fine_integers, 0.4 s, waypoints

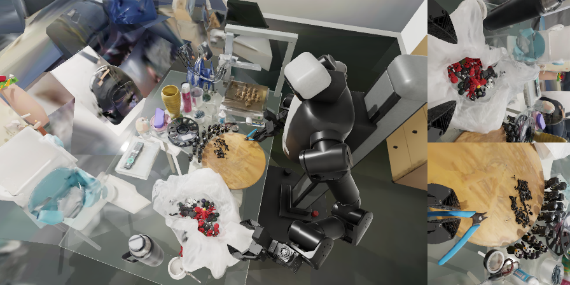R 199 -151 62, 61 12 -78, 20 -98 0, 11. L 263 446 222, 75 -31 -59, -38 -92 0, 92. Camera 302 651 1172, 10 -55 -83, -98 -19 0
19932,-15121,6163,-28885,-2840,-10112,1123,26343,44573,22214,26027,-5151,13211,9240

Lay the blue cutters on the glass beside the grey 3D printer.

17351,-19008,5731,-29956,1551,-10310,0,26343,44573,22214,26027,-5151,13211,9240
